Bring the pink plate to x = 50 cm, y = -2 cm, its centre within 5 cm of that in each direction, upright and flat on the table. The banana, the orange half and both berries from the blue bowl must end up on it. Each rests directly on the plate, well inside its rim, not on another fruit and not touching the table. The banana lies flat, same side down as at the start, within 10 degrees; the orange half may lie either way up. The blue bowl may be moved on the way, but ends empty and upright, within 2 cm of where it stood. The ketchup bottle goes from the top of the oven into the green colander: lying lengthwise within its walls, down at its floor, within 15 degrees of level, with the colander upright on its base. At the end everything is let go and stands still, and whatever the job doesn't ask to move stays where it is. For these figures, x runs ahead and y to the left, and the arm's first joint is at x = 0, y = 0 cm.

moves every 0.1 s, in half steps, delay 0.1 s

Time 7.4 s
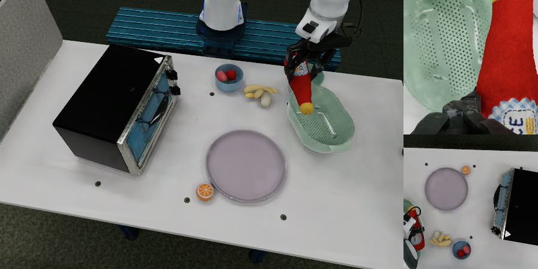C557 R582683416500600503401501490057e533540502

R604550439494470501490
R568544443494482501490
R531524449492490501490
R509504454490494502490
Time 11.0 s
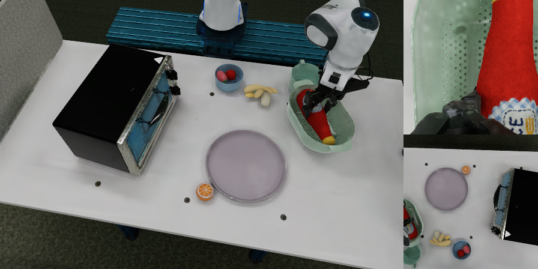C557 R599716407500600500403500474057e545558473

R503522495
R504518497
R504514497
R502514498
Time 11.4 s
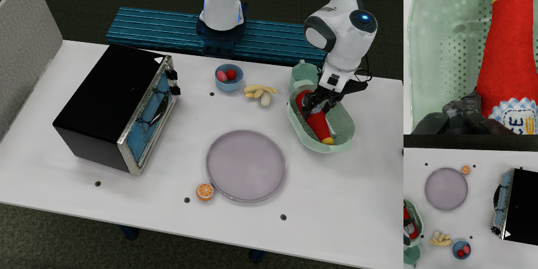C557 R599717407500600500403500474057e545559473

R502514498
R502514498502500500523
R502514498502500500523
R502514498502500500523
R502512498502500500517
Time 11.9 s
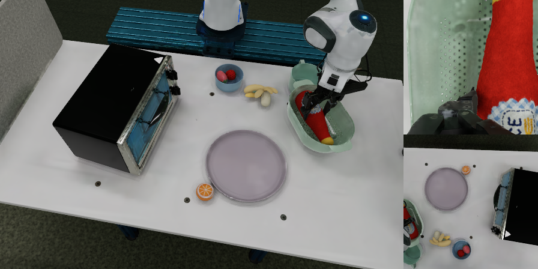C557 R599718407500600500403500474068e545559472

R503508495500500500509
R503506493
R503502493
R501500496
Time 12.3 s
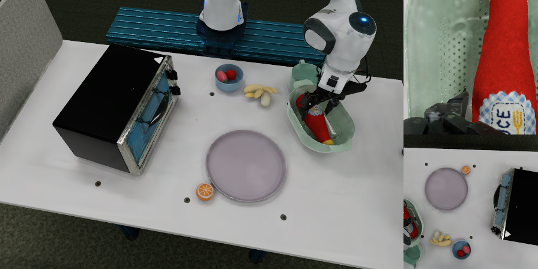C557 R599719407500600500403500474080e546560472

R501500496
hold
hold
hold
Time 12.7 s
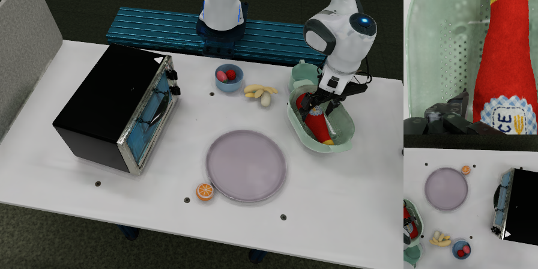C557 R600719406500600500403500474080e545560472

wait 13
R498484502
R498470502
R498432502
R499396504
R488388504
R477392508
R434426508504484499500
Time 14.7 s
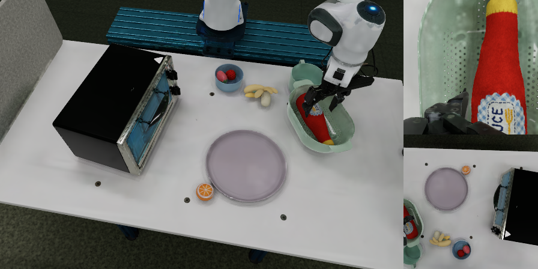C557 R599709404499600498403499474080e543556475

R394456510506468497500
R355486506506436497460
R333500504505412495460
R328510500505394495462
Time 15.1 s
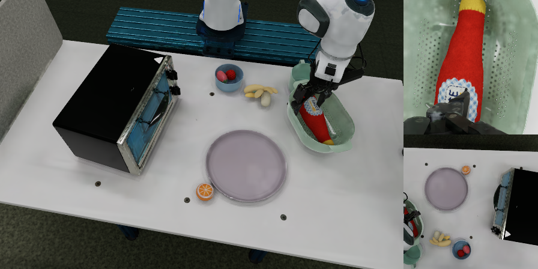C557 R583703401498600499410498456073e536551480

R334514497503386493471
R341522492501380494480
R345528490499378494489
R363542489497394494500
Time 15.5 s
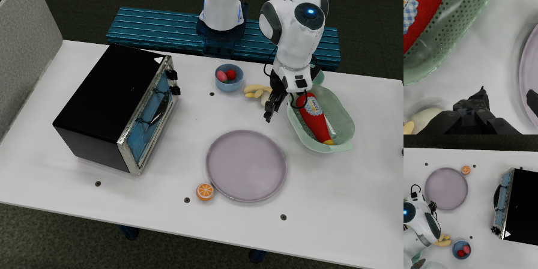C557 R555706400499600503447502415041e526550479

R381556488497412494500
R428560491497442494500
R467558493499464494500
R497538492497480494500
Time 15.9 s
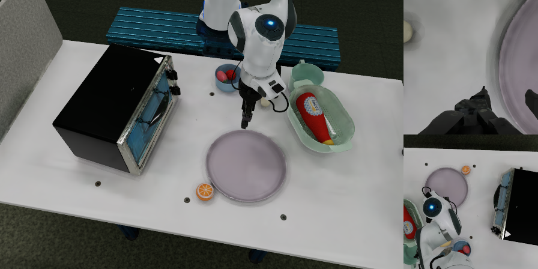C557 R535713399499600503484503401040e518552476

R508520489497486496500
R508506485495490497500
R507500483495492497500
R508498485495494497500
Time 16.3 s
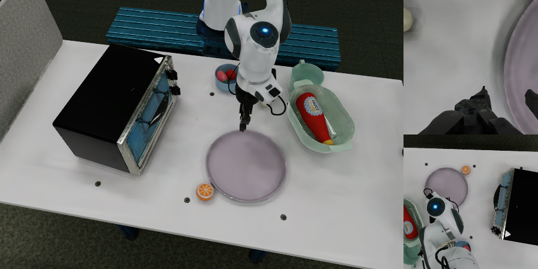C557 R534717400499600504489504401040e517554473

R506500487496494499500
R507500491
R505502493
R504502497
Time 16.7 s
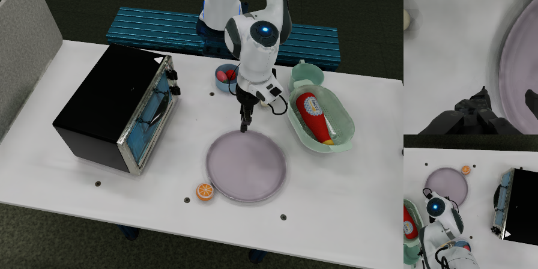C557 R535717398500600502491502400040e517554473

hold
hold
hold
hold
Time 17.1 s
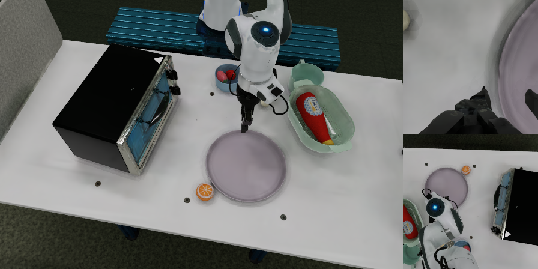C557 R535717398500600502492502400040e517554473

hold
R499512494
R500526490
R500546486
R502562484
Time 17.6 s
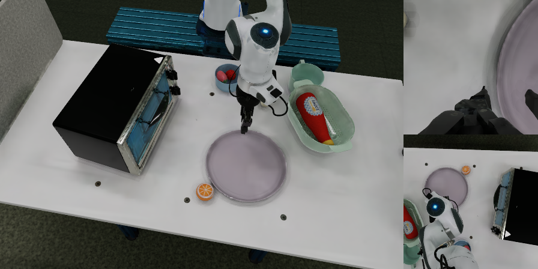C557 R535718397500600502492502400040e517555472

R500558490
R500548498
R499528504
R498512510
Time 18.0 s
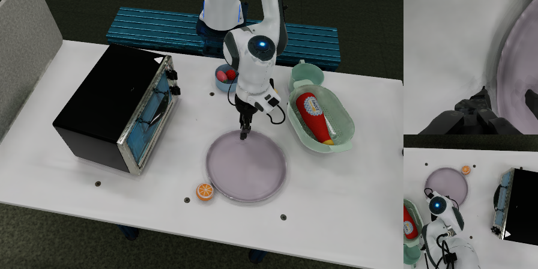C557 R535727397501600502493503400040e517560467

R499500506498504500460
R499496506498504500460
R499496506498504502463
R499496508498504502472
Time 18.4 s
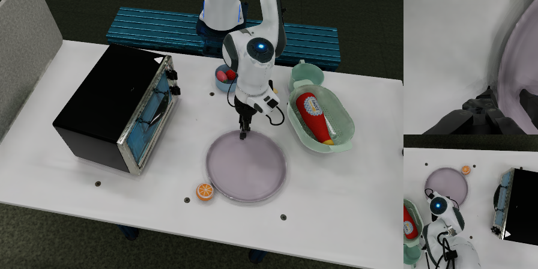C557 R535728397501600502494502400024e517561466

R500498510500504502480
R498500510500504502488
R498500512500504502488
R498500512500504502488
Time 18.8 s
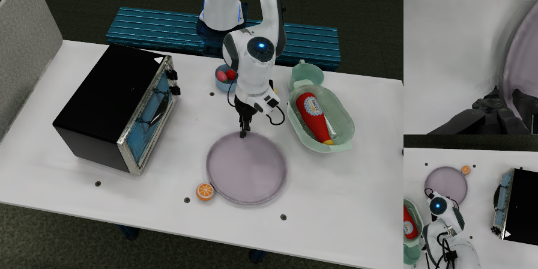C557 R535727396501600501493501400012e517561466

R498500512
R498500512
R498500512
R498500512
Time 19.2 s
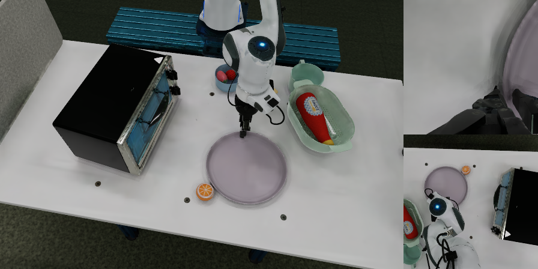C557 R535727396500600501492501400012e517560466

R498500510
R499500508
R499500506
hold
